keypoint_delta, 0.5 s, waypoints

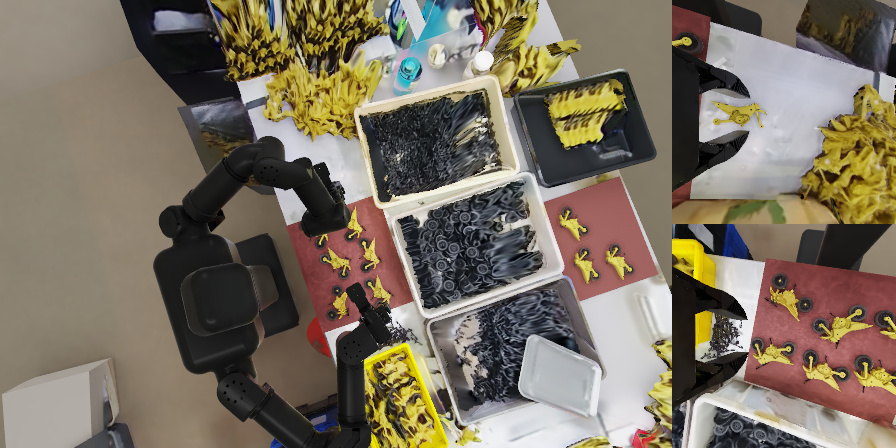R 129 1418 -165, 7 100 3, 84 -8 54, 57. L -36 1484 256, -16 92 36, 91 0 41, 58. Camera 1511, 0 100 9, 100 0 0

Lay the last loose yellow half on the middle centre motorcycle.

R500500500496500497504500502 L500519500502502502494500498
